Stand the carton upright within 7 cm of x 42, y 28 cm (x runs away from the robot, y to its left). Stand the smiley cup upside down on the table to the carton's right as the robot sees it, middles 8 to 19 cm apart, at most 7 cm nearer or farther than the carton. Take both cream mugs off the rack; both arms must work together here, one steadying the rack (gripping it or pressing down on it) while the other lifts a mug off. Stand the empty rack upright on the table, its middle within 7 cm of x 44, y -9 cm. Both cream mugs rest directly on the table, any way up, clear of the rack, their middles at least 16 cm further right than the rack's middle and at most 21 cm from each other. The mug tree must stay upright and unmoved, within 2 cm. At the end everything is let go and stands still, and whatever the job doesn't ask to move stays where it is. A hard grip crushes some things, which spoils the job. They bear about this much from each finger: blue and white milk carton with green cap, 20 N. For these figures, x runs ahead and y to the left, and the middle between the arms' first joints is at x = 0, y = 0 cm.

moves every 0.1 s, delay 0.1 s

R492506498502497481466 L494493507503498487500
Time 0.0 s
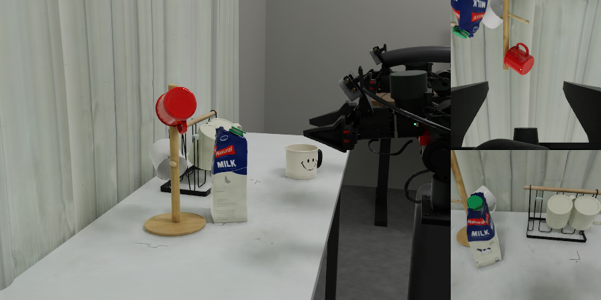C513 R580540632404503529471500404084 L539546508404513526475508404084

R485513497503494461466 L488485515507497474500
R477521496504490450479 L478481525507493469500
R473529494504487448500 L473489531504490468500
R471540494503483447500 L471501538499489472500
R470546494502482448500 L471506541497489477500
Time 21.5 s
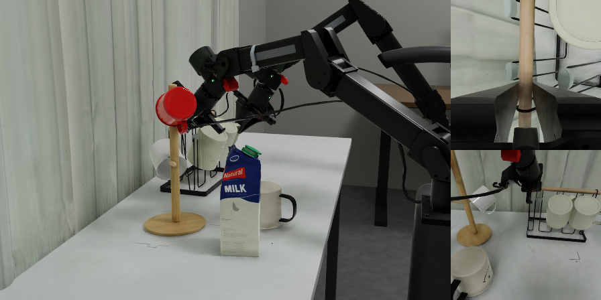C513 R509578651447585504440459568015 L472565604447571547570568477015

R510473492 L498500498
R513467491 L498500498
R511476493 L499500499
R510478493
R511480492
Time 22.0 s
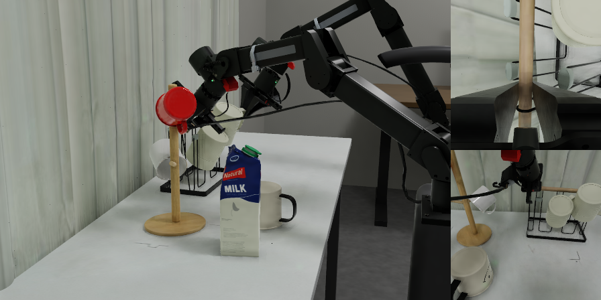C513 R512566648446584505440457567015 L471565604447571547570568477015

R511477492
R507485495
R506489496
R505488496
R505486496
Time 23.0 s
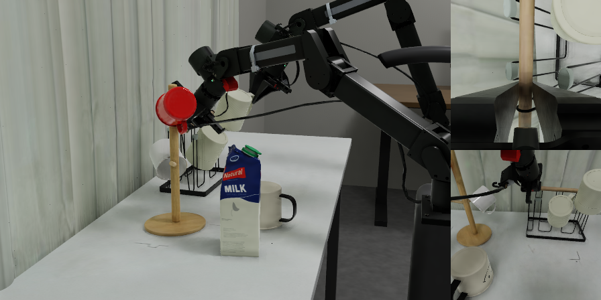C513 R518554645447585504439458567015 L471565603447571547570568477015

R502491498
R501494500
R501497500
R500498500
R500498500
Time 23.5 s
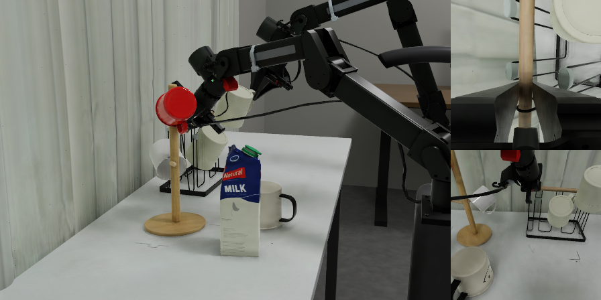C513 R519552644447584504439458567015 L471565603447571547570568477015

R500498500
R500498501
R500498501
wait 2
R512503523496504495490
R524506545493507491490
R533516559491510488490
R533522556490509487490
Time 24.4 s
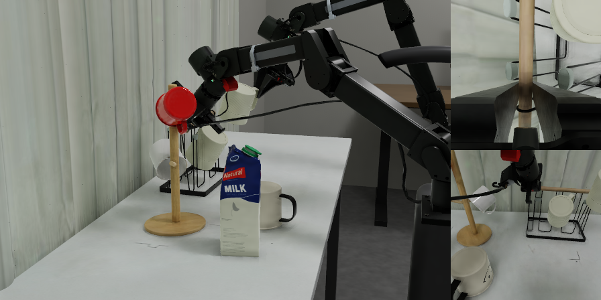C513 R524553655452588504442465574015 L471565603447571547570568477015

R526538541488509487490
R520549532487509487490
R513561521487509488490
R509564515487510490490
R505554507491507494490
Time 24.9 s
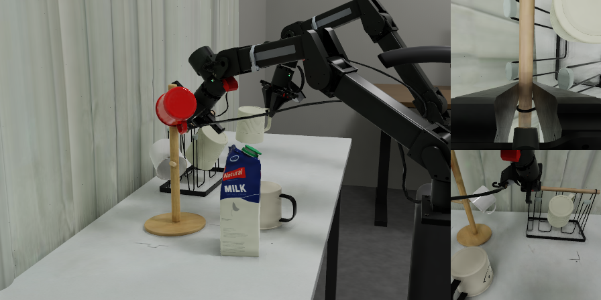C513 R534574675471596495451490587015 L471565603447571547570568477015

R501541502495504498490
R499526499
R500520498
R501512497498500500531
R501507497498500500531
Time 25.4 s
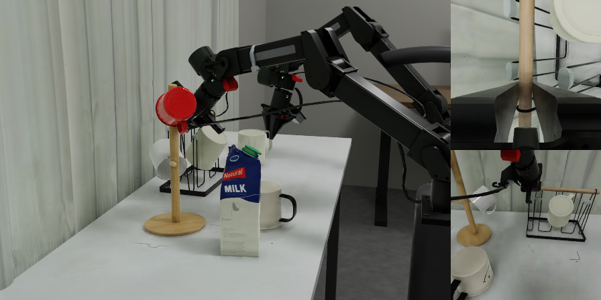C513 R534589676473596492456495590018 L471565603447571547570568477015

R502504497498500499524
R503505497498500498506
R503505497
R504504497
R503503498
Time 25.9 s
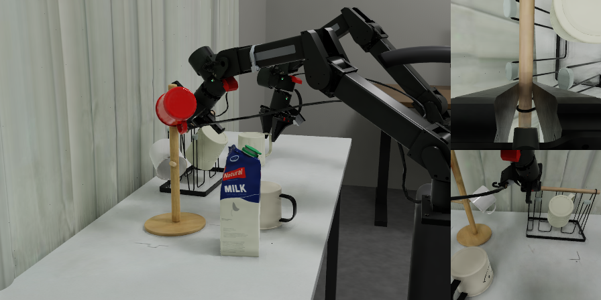C513 R534590676473596491456496589045 L471565603447571547570568477015

R502502499
hold
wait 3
R506478501501499501500
R512456502502498501500
R508452490512483506539
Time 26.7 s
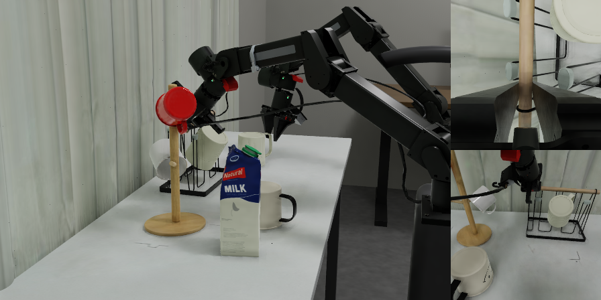C513 R536586675474596490455497589045 L471565603447571547570568477015

R503464476522468509539
R496478466528459511526
R491482466531457513507
R490482470534458514500
R489481470535459514500
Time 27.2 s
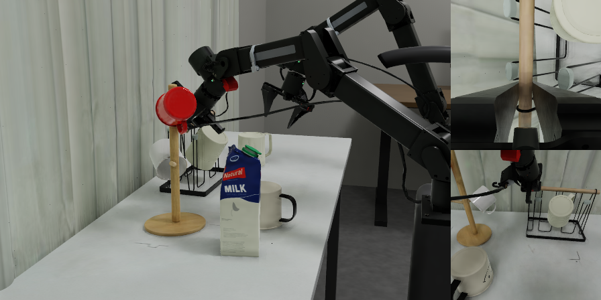C513 R538572662461592504422464551083 L471565603447571547570568477015

R487480469537460513500
R487479469538461513500
R482483470540462513500
R477487472541464514500
R470493473543466514500
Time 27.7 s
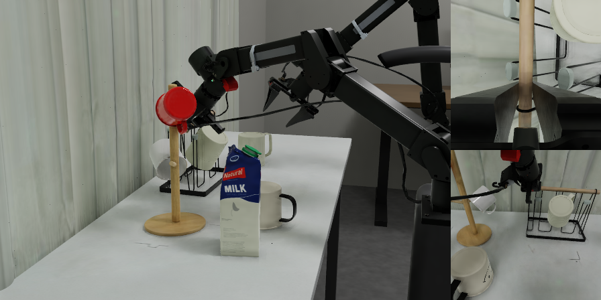C513 R534567644438576518422443473083 L471565603447571547570568477015

R466495474545468515500
R462498474546471516500
R460499474547472517500
R458499473548475518500
R458497472549477519500
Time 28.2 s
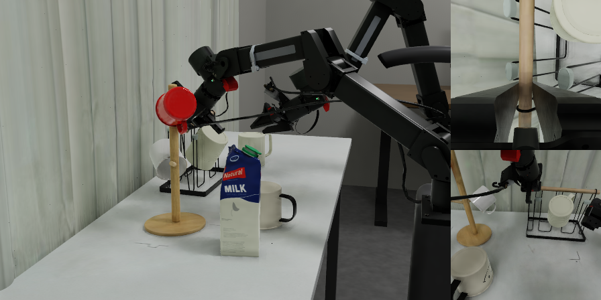C513 R520573630416549523461473412083 L471565603447571547570568477015

R458496469550480520500
R458495468550481521500
R474490480533489516500
R490486493516496509500
R497484499505499506500
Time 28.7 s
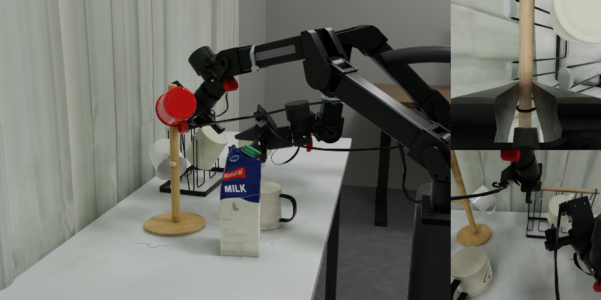C513 R505579617403517517488528405083 L471565603447571547570568477015

R499490500501500504500
R499493500500500503500
R499493500
R500495500
R500496500
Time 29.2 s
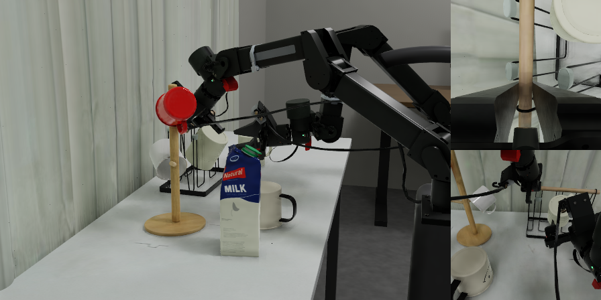C513 R504576617402513517487529405083 L471565603447571547570568477015

hold
hold
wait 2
R488501502
R477503504
R471505504
